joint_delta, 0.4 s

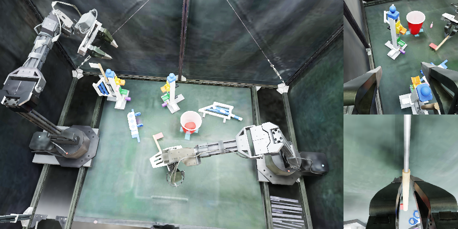R joints 7 33 -8 -18 52 -102, -11 61 23, 20 21 -96, -49 87 9, 10. L joints 89 0 0 123 -99 -83, 327 291 340, -17 -83 -53, -98 20 0, 60. Camera -229 14 984, 42 2 -91, 8 -100 1

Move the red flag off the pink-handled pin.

R491505512500497504490 L500500500500500500501
